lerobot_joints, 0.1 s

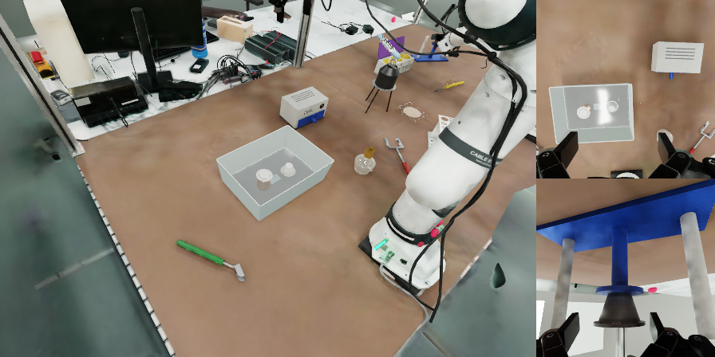R joints -1 26 -12 -127 -130 139 -19, 616 -768 123, 60 -67 -45, 74 67 0, 80. L joints -1 0 2 -89 -2 86 3, 541 537 486, -3 -4 -100, -3 -100 5, 89. Camera -57 1133 788, 48 -45 -76, -62 -78 7
{"right_j1.pos": -0.7, "right_j2.pos": 25.7, "right_j3.pos": -12.4, "right_j4.pos": -127.3, "right_j5.pos": -129.9, "right_j6.pos": 138.7, "right_j7.pos": -19.2, "right_grip.pos": 90, "left_j1.pos": -1.2, "left_j2.pos": 0.1, "left_j3.pos": 1.9, "left_j4.pos": -88.9, "left_j5.pos": -1.7, "left_j6.pos": 86.3, "left_j7.pos": 3.4, "left_grip.pos": 100}

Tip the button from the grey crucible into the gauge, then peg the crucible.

{"right_j1.pos": -0.7, "right_j2.pos": 25.6, "right_j3.pos": -12.2, "right_j4.pos": -127.4, "right_j5.pos": -129.8, "right_j6.pos": 138.6, "right_j7.pos": -19.3, "right_grip.pos": 85, "left_j1.pos": -1.1, "left_j2.pos": 0.1, "left_j3.pos": 1.9, "left_j4.pos": -88.9, "left_j5.pos": -1.7, "left_j6.pos": 86.3, "left_j7.pos": 3.4, "left_grip.pos": 100}
